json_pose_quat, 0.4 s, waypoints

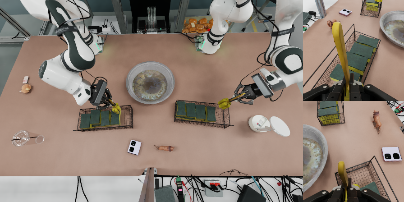R 598 -209 235, 13 53 -84, 97 -26 -1, 6. L 573 487 227, 20 -69 -70, -95 -31 2, 8. Camera 829 25 931, -34 -1 -94, 0 100 -1
{"right": {"position": [0.598, -0.209, 0.235], "rotation": [0.177, -0.761, -0.583, -0.222], "gripper": 0.006}, "left": {"position": [0.573, 0.487, 0.227], "rotation": [0.237, 0.747, -0.540, 0.307], "gripper": 0.008}}

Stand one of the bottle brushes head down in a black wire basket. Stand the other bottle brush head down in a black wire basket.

{"right": {"position": [0.631, -0.170, 0.240], "rotation": [0.213, -0.739, -0.580, -0.269], "gripper": 0.000}, "left": {"position": [0.624, 0.502, 0.226], "rotation": [0.253, 0.727, -0.542, 0.338], "gripper": 0.000}}
